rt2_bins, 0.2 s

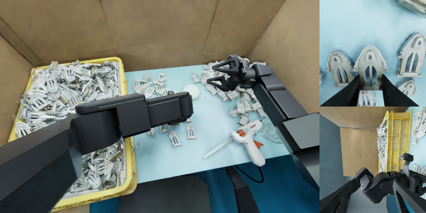R 580 -167 243, 8 100 -1, 0 -1 -100, 66. L 491 -38 29, 1 2 -100, 20 -98 -2, 34. Base. Camera 218 25 635, 50 0 -86, 0 -100 -1

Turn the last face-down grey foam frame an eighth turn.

0 128 128 128 128 128 128 87 126 127 128 126 130 141 200 128 128 128
